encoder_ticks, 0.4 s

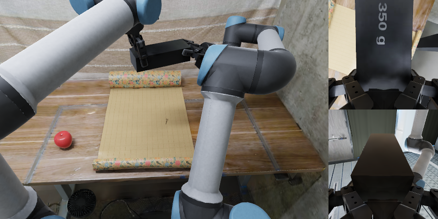R joints -201 -50 58 22 -43 -23, 547 -124 446, -30 89 34, -95 -31 0, 74. L joints -217 -88 79 -89 -95 35, 499 21 434, 5 -16 -99, -95 -32 0, 74. Camera -203 -12 817, 74 -5 -67, -7 -100 0
-239,1482,2703,2298,1555,1790,74,-416,1049,2942,1037,963,2442,74

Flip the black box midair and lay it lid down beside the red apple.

-243,1473,2722,2293,1553,1708,51,-437,1022,2981,986,1016,2467,51
